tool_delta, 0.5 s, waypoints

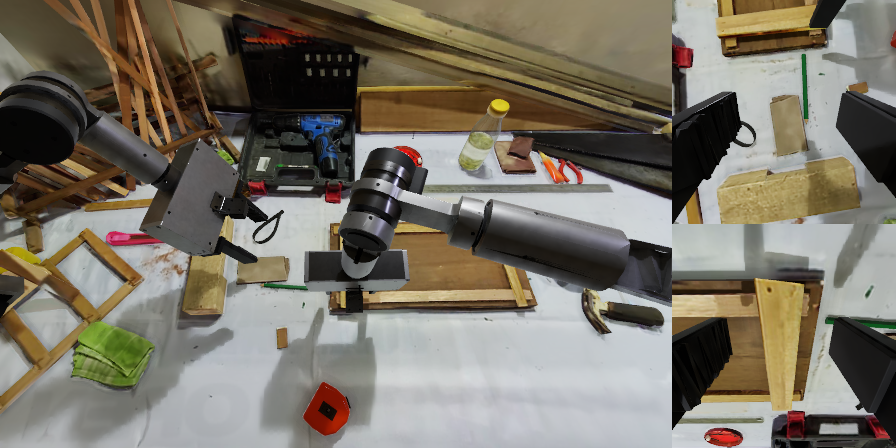R 26 537 175, -1 99 15, -100 0 -2, 71. L -147 454 237, 44 89 -4, -10 0 -100, 72. Camera 611, 0 87 50, 100 0 0

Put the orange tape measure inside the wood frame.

R672545476497529555501 L500500500500500500501
